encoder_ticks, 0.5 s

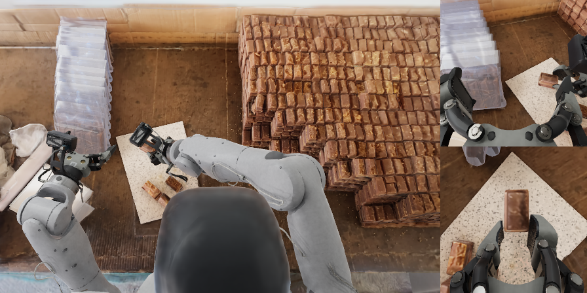R joints 27 -105 -52 -71 46 0 4, 488 201 82, 36 62 -69, 87 -50 0, 34. L joints 82 -84 -123 -127 51 -32 -63, 460 341 227, 93 -26 -26, -27 -96 0, 121. Camera 66 -7 1112, 39 -1 -92, -1 -100 1
2355,851,1454,1239,2570,2050,2094,34,2983,1089,651,605,2627,1680,1334,121

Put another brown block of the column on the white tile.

2236,821,1473,1391,2477,2001,2145,18,2983,1089,651,605,2627,1680,1334,121
